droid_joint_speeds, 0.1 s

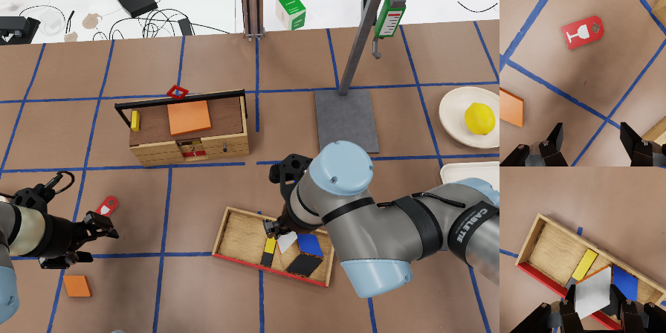R joints 109 -88 129 -133 -80 5, 338 -61 102, -4 19 -98, 24 -95 -19, 46. L joints -56 -69 -144 -62 74 -2, 317 337 105, 5 -29 -96, 59 -77 26, 72. Camera 177 -12 798, 42 4 -91, -2 -100 -5

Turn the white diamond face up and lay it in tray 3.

[0.11, 0.05, -0.06, 0.07, -0.17, 0.11, 0.94, 0.04, 0.05, -0.03, 0.01, 0.17, 0.11, 0.19]
